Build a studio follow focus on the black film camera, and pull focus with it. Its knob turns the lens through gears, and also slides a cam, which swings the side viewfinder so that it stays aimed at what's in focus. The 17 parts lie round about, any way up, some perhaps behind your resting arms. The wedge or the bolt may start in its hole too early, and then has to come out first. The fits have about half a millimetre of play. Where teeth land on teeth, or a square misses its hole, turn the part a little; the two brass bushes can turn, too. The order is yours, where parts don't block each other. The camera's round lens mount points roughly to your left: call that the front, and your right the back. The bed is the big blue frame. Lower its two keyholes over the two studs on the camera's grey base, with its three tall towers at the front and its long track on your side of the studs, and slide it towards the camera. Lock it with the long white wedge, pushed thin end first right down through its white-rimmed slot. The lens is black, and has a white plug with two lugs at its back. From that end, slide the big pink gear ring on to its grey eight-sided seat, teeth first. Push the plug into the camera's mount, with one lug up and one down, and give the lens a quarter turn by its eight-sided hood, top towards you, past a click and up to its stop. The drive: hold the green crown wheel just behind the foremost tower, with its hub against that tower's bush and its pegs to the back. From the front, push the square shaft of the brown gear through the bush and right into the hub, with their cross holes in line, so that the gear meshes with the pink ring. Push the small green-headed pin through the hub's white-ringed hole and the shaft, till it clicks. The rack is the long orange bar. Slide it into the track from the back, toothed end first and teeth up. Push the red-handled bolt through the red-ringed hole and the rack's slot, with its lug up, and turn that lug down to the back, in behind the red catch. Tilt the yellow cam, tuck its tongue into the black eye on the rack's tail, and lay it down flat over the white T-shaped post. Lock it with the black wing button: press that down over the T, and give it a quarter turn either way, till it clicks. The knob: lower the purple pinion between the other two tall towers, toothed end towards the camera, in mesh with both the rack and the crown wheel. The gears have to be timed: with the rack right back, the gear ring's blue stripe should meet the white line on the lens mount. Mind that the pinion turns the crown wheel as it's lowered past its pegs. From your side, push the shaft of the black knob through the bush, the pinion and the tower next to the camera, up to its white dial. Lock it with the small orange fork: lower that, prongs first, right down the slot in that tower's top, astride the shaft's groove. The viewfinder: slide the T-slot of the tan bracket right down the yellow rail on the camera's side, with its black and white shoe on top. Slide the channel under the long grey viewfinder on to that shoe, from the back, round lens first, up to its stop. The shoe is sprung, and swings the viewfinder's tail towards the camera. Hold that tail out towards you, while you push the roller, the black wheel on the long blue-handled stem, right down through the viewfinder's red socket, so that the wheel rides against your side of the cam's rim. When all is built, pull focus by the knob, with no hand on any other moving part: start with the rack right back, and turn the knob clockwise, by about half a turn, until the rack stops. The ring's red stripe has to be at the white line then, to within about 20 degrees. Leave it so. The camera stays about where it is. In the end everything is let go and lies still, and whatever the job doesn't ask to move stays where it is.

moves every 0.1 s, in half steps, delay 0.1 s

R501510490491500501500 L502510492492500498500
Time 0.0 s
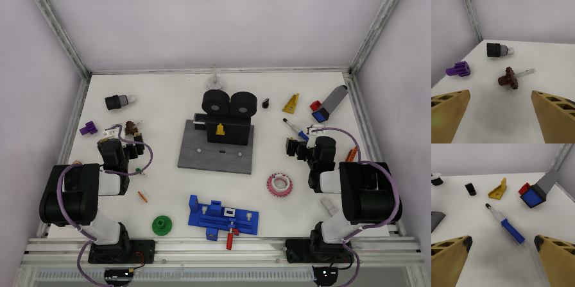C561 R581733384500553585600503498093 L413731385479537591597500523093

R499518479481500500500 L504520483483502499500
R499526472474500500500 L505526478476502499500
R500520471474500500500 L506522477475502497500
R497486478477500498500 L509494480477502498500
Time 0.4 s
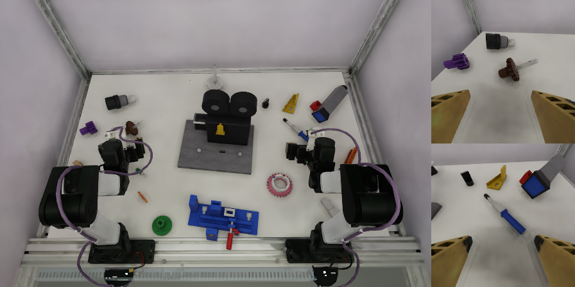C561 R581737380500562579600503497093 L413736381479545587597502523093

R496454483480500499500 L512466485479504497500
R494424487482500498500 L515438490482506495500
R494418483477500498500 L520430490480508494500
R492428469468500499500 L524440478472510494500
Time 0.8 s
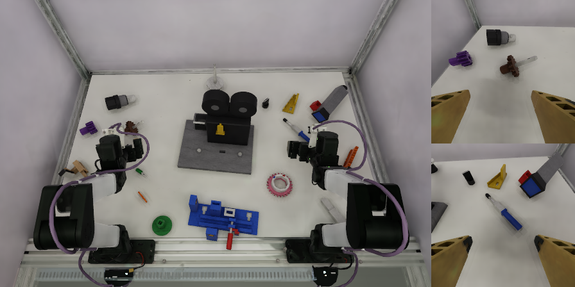C561 R581729378501567574600503497093 L414730379479552583597503522093

R490436459463498498500 L527448468467510493500
R487432451460498497500 L530446462464510492500
R487424447460498497500 L529440460464510492500
R487412444457498497500 L529430457463510491500
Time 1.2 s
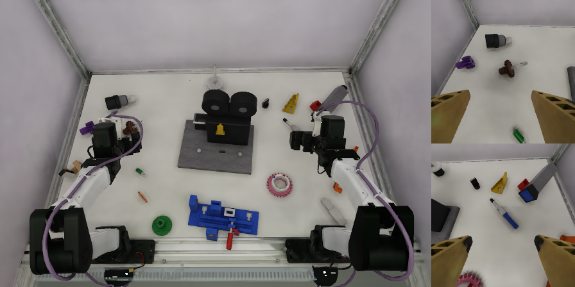C561 R580715376500576566600502498093 L416719377483562577598504519093

R488406441457500497500 L529426453461510492500
R489404438455500496500 L531420449458510491500
R488412434453500497500 L532420443457512490500
R491420434448500498500 L533422440455512489500
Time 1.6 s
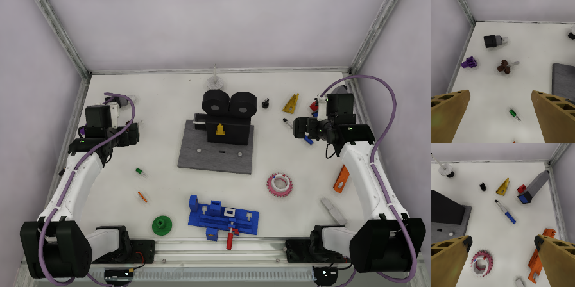C561 R578695373500583556600501499093 L419704373487572568599504515093

R491424434448502498500 L533430438450512489500
R491422442455502496500 L532434436449512491500
R490422447460502497500 L532430436451512491500
R491436468473502499500 L531430442456510491500
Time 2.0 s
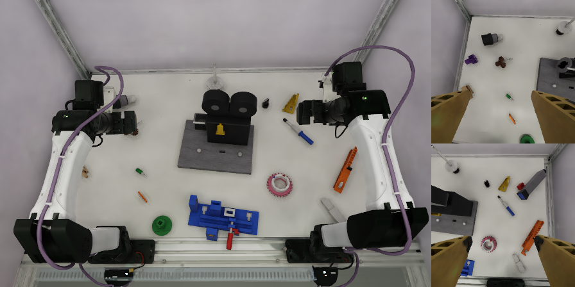C561 R576678371500590543600500500093 L422688370492582556599502511093

R493448485484502498500 L530428447460510493500
R496480486487502499500 L525452458470508494500
R496498483487502499500 L519476466478506495500
R498506482487502499500 L514494470482504495500
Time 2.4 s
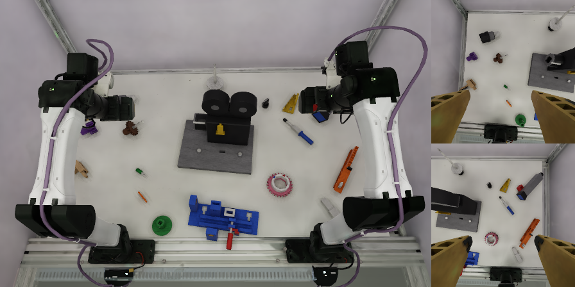C561 R575669371500592540600500501093 L425675368495588547600501508093

R498504487492502498500 L514494481490504495500
R496500491494502499500 L513486491495504496500
R496500491 L514482496498504497500
R497500492 L513480498499504496500
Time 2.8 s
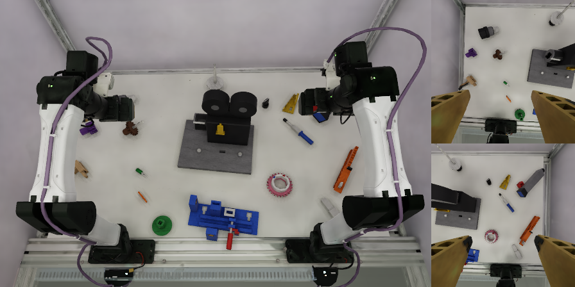C561 R575669369500593537600500501093 L425674366496590544600501507093

R499502496 L512488497498504497500
L512494492498504497500
L512496492495504496500
L511496491495504496500
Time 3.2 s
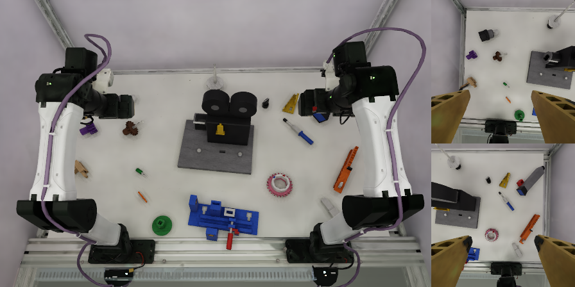C561 R575669368500593536600500500093 L425673367496589545600501507093

L511496491495504496500
L511496491498504497500
L509496492
L508498495
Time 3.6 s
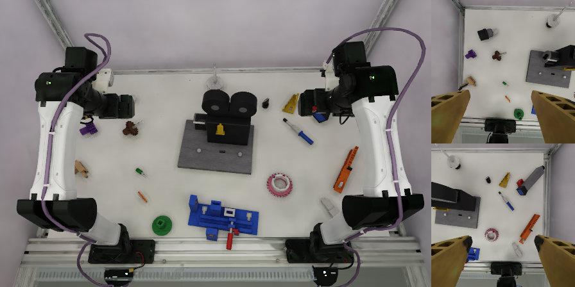C561 R575669368501594535600500500093 L426672367497590544600500506093

L504496495
L502496499
hold
hold
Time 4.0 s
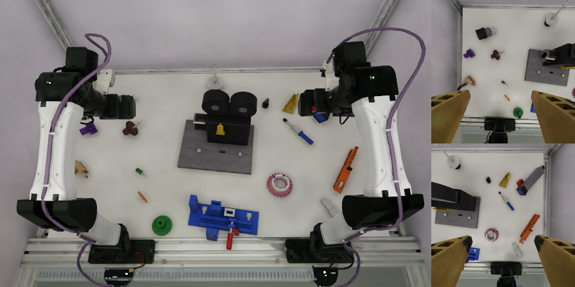C561 R575669368501594535600500500093 L427672366498590543600499505093

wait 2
R478500493497490502494
R457502485493480504494
R430500481493470507485
R418498480495466508488
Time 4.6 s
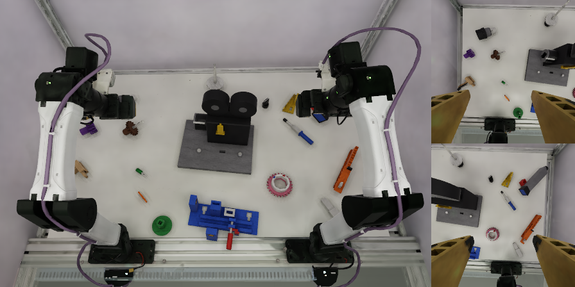C561 R571669368499594535600500504085 L427672366498590544600499505093

R430498484495470508493
R428508485494470506488
R425518487492470503488
R419526486492470503493
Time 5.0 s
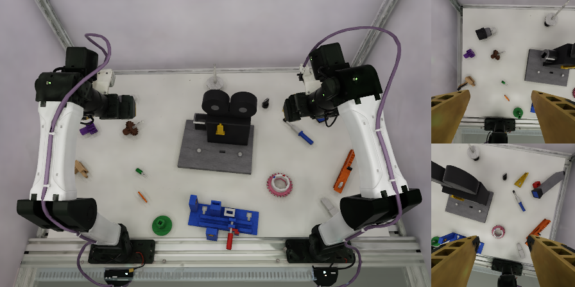C561 R560670366493594533598501518069 L427672366498590544600499505093

R420536483489470502491
R423542481488472500491
R417548482488470500495
R440538492491478501500
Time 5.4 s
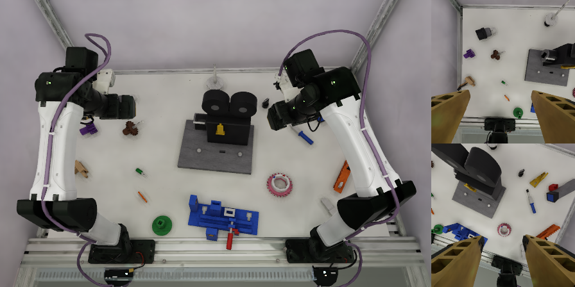C561 R547674363489596527594501534057 L427672366498590544600499505093

R442538488493480500500
R439538483493480500500
R424546471492474498500
R445538481493482500500
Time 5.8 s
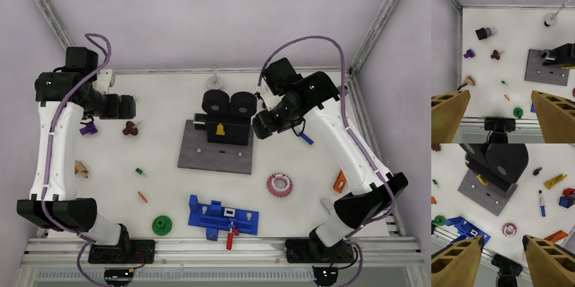C561 R537678359488597522589501546057 L427672366498590544600499505093

R449540481494484499500
R448540474493484497500
R433546463492478495500
R449538473493484497500
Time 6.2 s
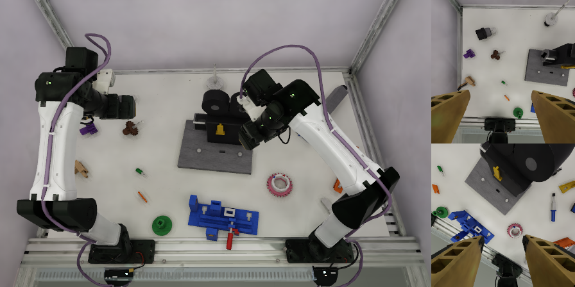C561 R528683354487598517583501556057 L427672366498590544600499505093

R455540472493486497500
R455542465493484497500
R445548452492478495500
R458540465492484495500
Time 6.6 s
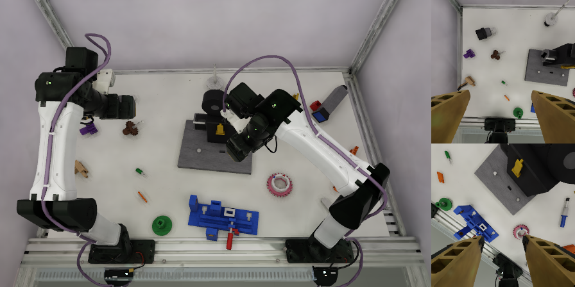C561 R520688348488598513576501565057 L427672366498590544600499505093

R463542465494486494500
R461544458494484494500
R453550442493478493500
R466540458494484494500
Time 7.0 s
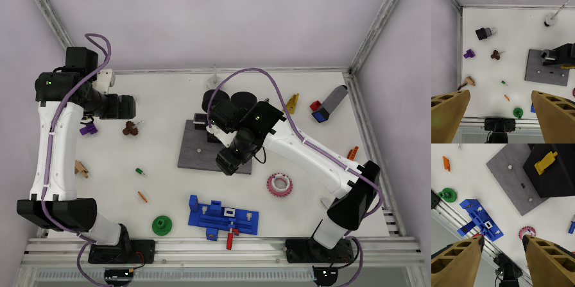C561 R512693341489599509568501574057 L427672366498590544600499505093

R471542459496486493500
R471544452495486492500
R466552436495480489500
R475542454495486492500
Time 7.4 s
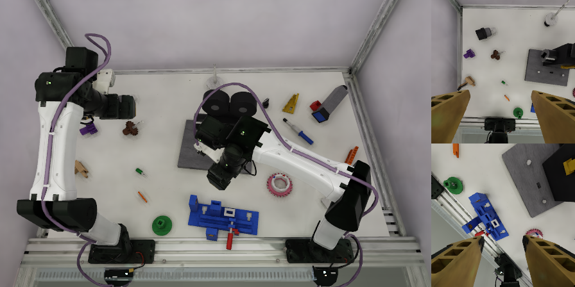C561 R506698332491599506559500581057 L427672366498590544600499505093

R482544454496486491500
R484544450497484492500
R480552432498478489500
R485542448496484491500
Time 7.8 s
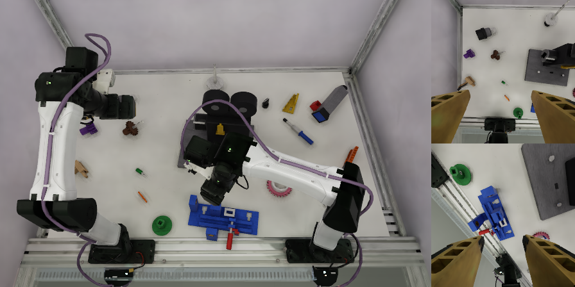C561 R502703323494600504550500587057 L427672366498590544600499505093

R486542452497484492500
R488544448499482491500
R486552430498476489500
R491544446497482492500
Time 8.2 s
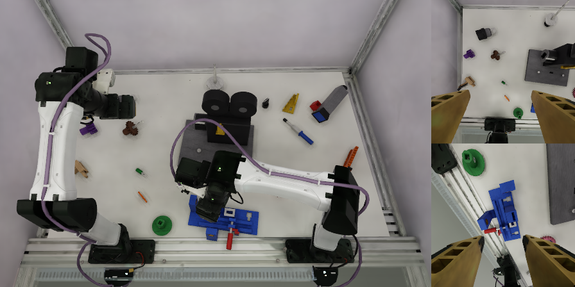C561 R498708313497600503539499592057 L427672366498590544600499505093

R492546462498484494500
R493548474498482494500
R489554469497478495500
R492554469496476493500
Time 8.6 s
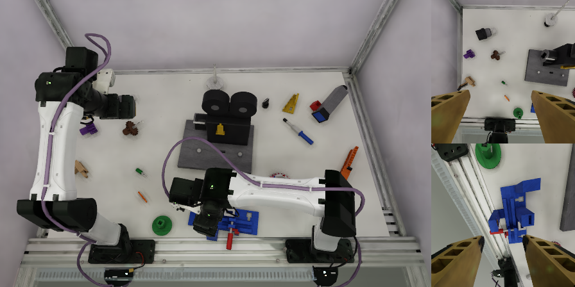C561 R496713306498600502530499595057 L427672366498590544600499505093

R494548473497478495500
R496532483497484495500
R503532486496488493500
R511532491496490491500
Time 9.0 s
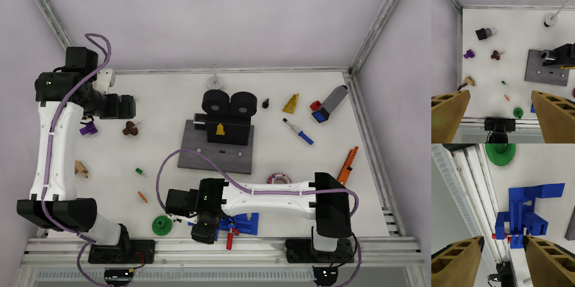C561 R494718303499600502522498598057 L427672366498590544600499505093

R515534490496492491500
R518534488495492489500
R518534488495492489500
R516534487495492489500
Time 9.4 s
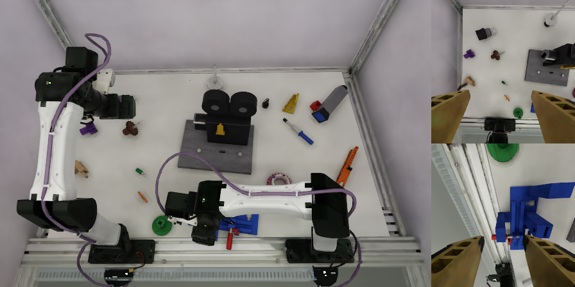C561 R494720303501600502520498598057 L427672366498590544600499505093

R517532489495492489500
R515526490496492491500
R515522493497494492500
R515518493496494493500
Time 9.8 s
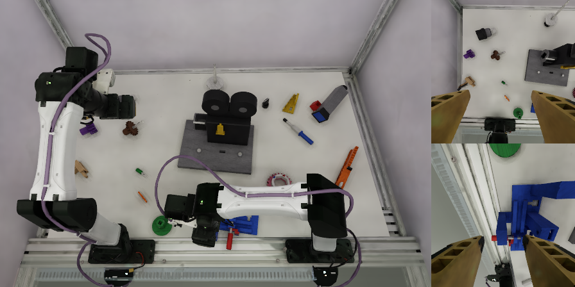C561 R494722302503600502519498598057 L427672366498590544600499505093

R515518493496494493500
R515518493496494493500
R516518495496496493500
R513514494496496493500
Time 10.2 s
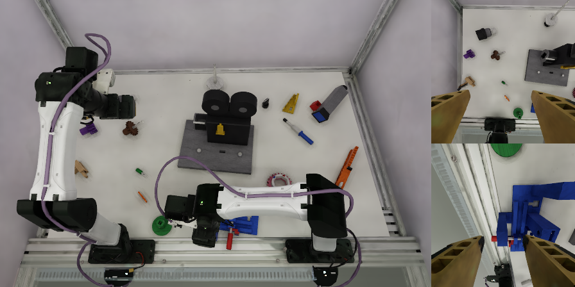C561 R495723302503600502518498598057 L427672366498590544600499505093

R507508496497498495500
R502504496
R502502496
R503498498
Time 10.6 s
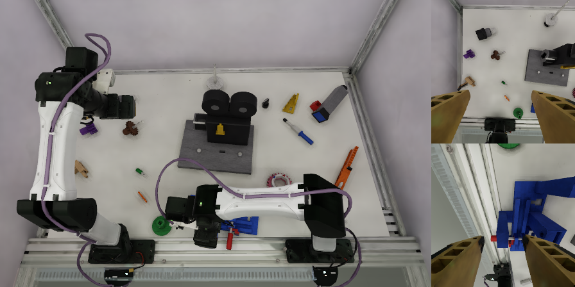C561 R495725301506600501516498599057 L427672366498590544600499505093

hold
hold
hold
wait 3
R493510500501500504500
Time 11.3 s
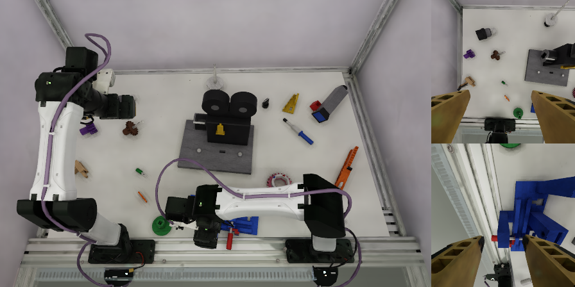C561 R496725301506600500516499599057 L427672366498590544600499505093

R484520501499498510500
R490540499499498506491
R496554501498498504491
R494554502499500503495
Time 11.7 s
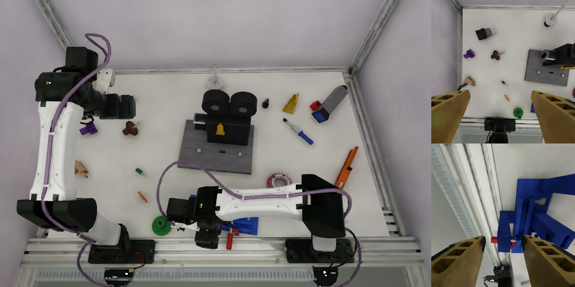C561 R496728301506600499516500599051 L427672366498590544600499505093

R492552503
R488542503500500507500
R486534504500500507500
R488526503502500506500
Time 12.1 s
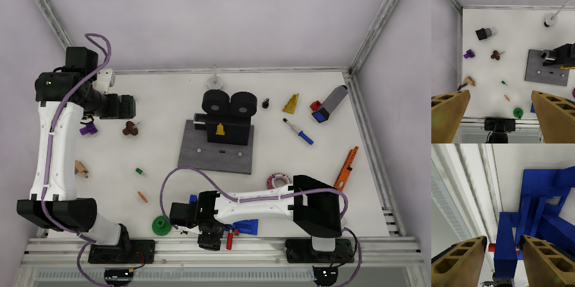C561 R498735300508600499515500599049 L427672366498590544600499505093

R491524504
R493518504
R492512503
R491508504
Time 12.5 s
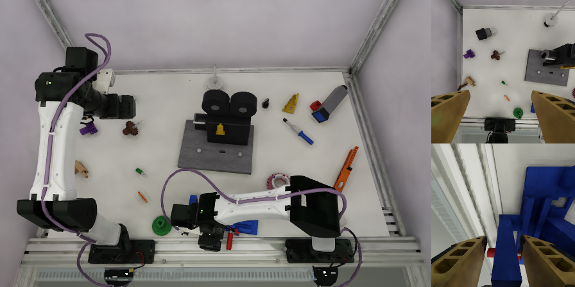C561 R498737300508600499515500599049 L427672366498590544600499505093

R491508504
R491508504
R491508504
R493506504501500502460
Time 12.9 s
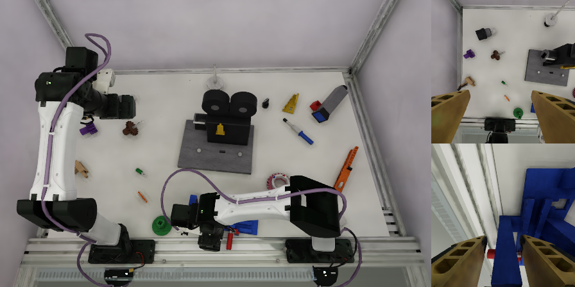C561 R498738300507600499515500599049 L427672366498590544600499505093

R495506503500500500460
R498504504500500500470
R497502502500500500483
R498502501500500500483
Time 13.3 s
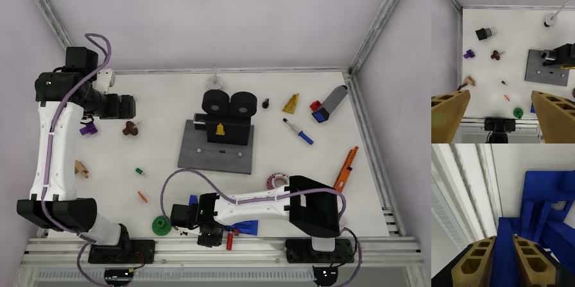C561 R497738300506600499515500599018 L427672366498590544600499505093

R499502503500500500483
R510490501499500496490
R521480499498500489490
R518458498499500491490
R513436498500500493490
R502428499500500500490
R489426502502500506490
